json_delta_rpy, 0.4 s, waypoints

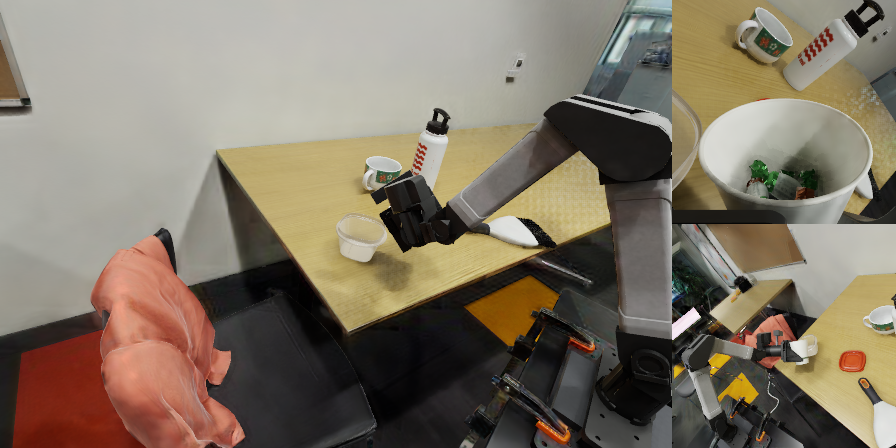R 411 -153 109, 41 -84 -35, -52 -53 67, 68. Camera 173 519 534, 49 -68 -55, -74 -65 14

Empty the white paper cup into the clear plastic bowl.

{"arm": {"position": {"x": -18.2, "y": 19.6, "z": 10.1}, "rotation": {"roll": -2.0, "pitch": 3.2, "yaw": 0.4}, "grip": 0.86}}
